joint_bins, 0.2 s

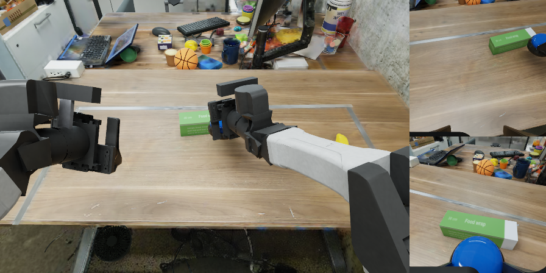R joints 23 115 83 8 3 1, 533 -36 138, 86 30 -42, 33 -94 0, 69. L joints 2 74 70 -38 11 9, 347 238 224, 74 -16 -66, -21 -98 1, 74. Camera 10 24 649, 69 0 -73, 0 -100 0

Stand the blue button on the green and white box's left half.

129 145 154 119 125 128 218 128 128 128 128 128 128 253
